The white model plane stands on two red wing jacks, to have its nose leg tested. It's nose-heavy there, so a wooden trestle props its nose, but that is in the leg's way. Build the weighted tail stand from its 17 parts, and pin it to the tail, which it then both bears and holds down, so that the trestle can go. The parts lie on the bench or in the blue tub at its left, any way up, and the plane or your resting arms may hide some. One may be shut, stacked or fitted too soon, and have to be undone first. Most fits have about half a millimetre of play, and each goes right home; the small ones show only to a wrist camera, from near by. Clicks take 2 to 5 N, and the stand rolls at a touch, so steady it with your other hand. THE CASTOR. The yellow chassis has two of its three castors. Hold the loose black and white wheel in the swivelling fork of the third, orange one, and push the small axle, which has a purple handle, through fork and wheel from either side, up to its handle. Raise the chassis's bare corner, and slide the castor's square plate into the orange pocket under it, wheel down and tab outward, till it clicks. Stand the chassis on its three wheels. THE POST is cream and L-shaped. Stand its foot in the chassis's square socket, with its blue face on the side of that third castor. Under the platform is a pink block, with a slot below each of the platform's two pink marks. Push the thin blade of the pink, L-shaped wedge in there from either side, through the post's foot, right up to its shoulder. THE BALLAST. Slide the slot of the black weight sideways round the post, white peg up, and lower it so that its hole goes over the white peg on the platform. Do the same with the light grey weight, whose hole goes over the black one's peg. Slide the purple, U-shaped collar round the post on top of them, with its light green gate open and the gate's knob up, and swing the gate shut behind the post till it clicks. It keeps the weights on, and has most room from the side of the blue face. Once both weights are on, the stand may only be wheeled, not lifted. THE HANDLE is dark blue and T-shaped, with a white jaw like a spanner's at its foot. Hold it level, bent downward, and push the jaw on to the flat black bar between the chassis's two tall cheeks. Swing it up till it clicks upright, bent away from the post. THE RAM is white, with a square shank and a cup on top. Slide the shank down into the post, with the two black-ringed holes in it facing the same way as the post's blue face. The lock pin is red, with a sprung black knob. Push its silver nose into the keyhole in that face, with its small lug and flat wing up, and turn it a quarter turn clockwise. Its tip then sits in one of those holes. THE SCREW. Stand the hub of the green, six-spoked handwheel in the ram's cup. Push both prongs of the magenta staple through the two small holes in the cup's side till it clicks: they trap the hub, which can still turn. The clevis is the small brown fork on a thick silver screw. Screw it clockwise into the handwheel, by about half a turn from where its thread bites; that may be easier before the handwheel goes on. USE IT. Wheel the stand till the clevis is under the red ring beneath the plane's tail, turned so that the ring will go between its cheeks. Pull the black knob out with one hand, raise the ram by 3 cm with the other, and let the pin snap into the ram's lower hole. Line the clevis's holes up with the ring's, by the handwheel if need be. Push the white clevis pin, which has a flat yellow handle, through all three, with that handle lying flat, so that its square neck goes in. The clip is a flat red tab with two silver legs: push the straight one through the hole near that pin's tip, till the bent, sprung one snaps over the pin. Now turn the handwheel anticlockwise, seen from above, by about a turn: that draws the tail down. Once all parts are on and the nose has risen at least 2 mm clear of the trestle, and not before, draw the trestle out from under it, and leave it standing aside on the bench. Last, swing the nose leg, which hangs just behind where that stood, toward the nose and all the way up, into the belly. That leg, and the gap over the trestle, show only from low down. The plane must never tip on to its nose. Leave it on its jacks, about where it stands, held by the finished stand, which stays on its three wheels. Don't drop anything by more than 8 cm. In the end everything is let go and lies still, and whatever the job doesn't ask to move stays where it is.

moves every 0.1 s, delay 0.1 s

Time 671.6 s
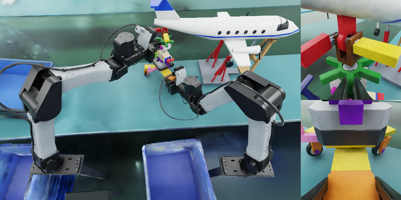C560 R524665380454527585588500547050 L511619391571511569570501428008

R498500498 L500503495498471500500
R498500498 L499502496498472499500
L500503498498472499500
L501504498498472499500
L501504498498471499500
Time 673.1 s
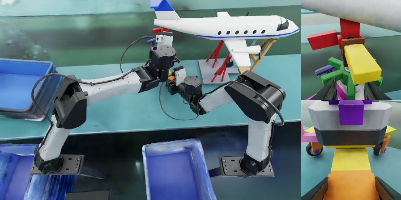C560 R524665380453527584587500548050 L515619388511511599599501488031

L504492475500526499500
L497482478501529498500
L490481484501530499500
L481487498501530500500
L480492504501530501500
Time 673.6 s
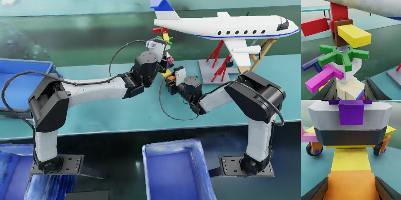C560 R524665380453527584587500548050 L512620382540512591592499460031

L489495501500525501500
L496495500501523501500
L499492500501522500500
L500491499501521500500
L496491501501517500500
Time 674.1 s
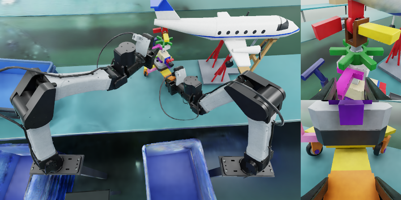C560 R524665380453527584587500548050 L505621387561514578579500438031

L498490498501514500500
L501490497502513500500
L502490499502512500500
L501491502502512500500
L501491505501511499500
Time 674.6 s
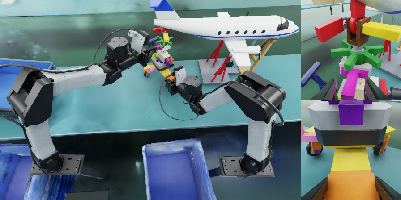C560 R524665380453527584587500548050 L504621389572513568569500428031

L502491506501511499500
L504495503500508500500
L505502501500506501500
L505505501499504501500
L504505502499503501500
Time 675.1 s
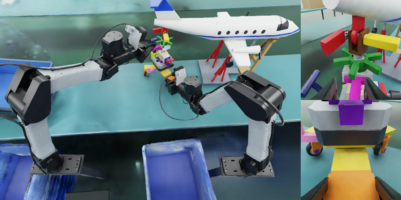C560 R524665380453527584587500548050 L503618390577511562563501422031

L503505503
L503504503
L502504503
L501502502
hold
